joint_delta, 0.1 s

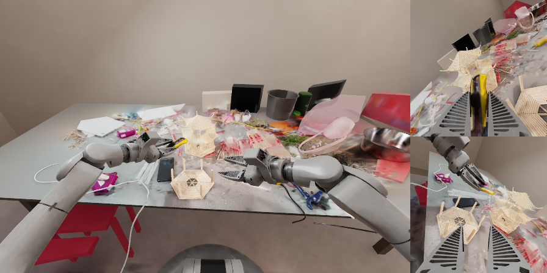R joints -78 -47 -8 -134 8 -32 36, 370 -45 157, 57 67 -47, 81 -42 40, 55. L joints 69 36 1 -110 2 21 -40, 511 188 157, 76 -50 -40, -65 -60 -47, 37. Base. Camera -118 24 612, 84 1 -54, 2 -100 0

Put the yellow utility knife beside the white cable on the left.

R471549484427503372435499 L513468469485491583540489 B500500500
